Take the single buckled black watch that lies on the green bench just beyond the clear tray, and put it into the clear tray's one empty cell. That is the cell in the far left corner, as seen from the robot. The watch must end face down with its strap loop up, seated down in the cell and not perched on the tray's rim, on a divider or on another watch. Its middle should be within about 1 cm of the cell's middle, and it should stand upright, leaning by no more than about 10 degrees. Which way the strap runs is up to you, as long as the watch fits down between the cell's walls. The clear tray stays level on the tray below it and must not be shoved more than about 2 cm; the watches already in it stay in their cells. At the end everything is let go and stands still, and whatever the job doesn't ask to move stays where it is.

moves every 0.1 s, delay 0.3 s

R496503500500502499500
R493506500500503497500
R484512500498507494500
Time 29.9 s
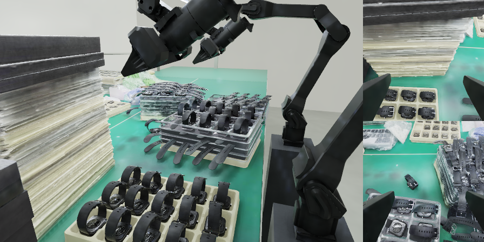C519 R513521474429566524532500595086 L476516370424560524530499596087

R477518499496510492500
R472524499495513491500
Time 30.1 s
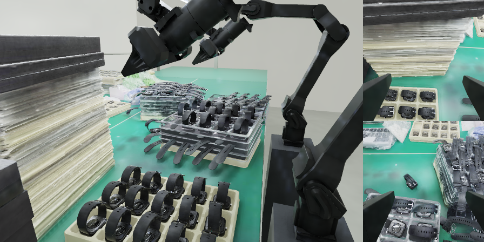C519 R512522474430567525533500594086 L476516370424560524530499596086

R470527499494513491500
R469529500494514491500
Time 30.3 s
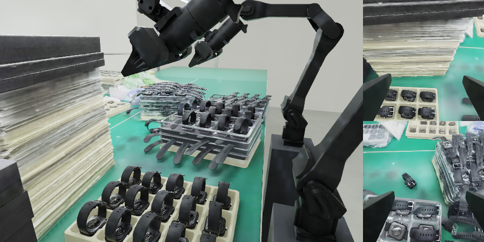C519 R509525474435571527538499593086 L476516370424560524530499596086

R469531499493514490500
R468533499493514491500
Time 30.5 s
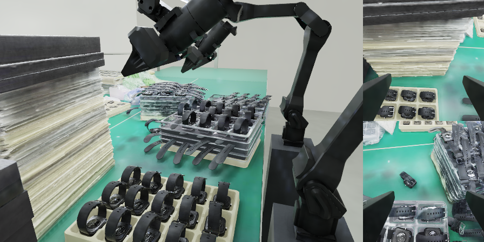C519 R503531473442576530546499589086 L476516370424560524530499596086

R468534498492513492500
R468536499492513492500
